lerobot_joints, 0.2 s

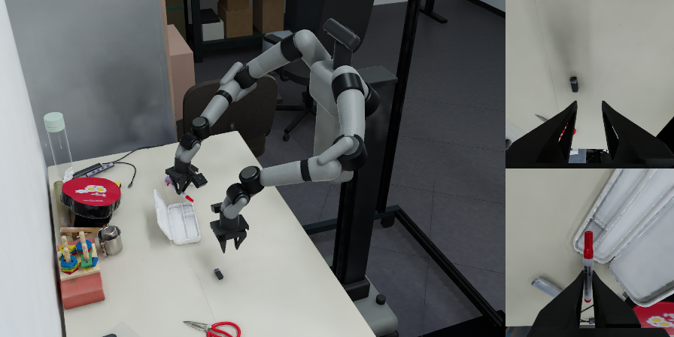R joints -49 27 -60 -81 -33 16 -68, 535 -100 67, 15 0 -99, 89 44 13, 13. L joints -48 56 -55 -96 -14 30 -69, 477 276 99, 1 1 -100, -100 -4 -1, 39. Camera 865 1483 1254, -29 -77 -56, -93 36 0
{"right_j1.pos": -49.0, "right_j2.pos": 27.2, "right_j3.pos": -60.0, "right_j4.pos": -81.0, "right_j5.pos": -33.2, "right_j6.pos": 15.7, "right_j7.pos": -67.8, "right_grip.pos": 14, "left_j1.pos": -47.6, "left_j2.pos": 55.8, "left_j3.pos": -55.2, "left_j4.pos": -96.2, "left_j5.pos": -13.7, "left_j6.pos": 30.1, "left_j7.pos": -69.5, "left_grip.pos": 43}

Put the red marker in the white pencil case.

{"right_j1.pos": -46.8, "right_j2.pos": 19.3, "right_j3.pos": -60.6, "right_j4.pos": -82.3, "right_j5.pos": -33.4, "right_j6.pos": 37.5, "right_j7.pos": -65.3, "right_grip.pos": 8, "left_j1.pos": -46.4, "left_j2.pos": 49.0, "left_j3.pos": -50.8, "left_j4.pos": -84.4, "left_j5.pos": -17.4, "left_j6.pos": 23.3, "left_j7.pos": -72.1, "left_grip.pos": 44}
